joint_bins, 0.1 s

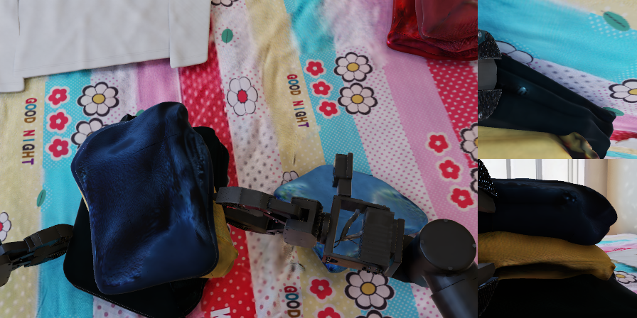R joints -6 -27 17 -94 -112 53 0, 402 13 148, 34 93 -10, -3 -10 -99, 53. L joints 0 53 -2 -78 113 63 0, 399 292 42, 42 -71 -56, 28 -49 83, 0. Camera 155 2 819, 44 -4 -90, -8 -100 0

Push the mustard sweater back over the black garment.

128 128 128 128 128 128 128 162 129 127 128 126 129 127 130 0
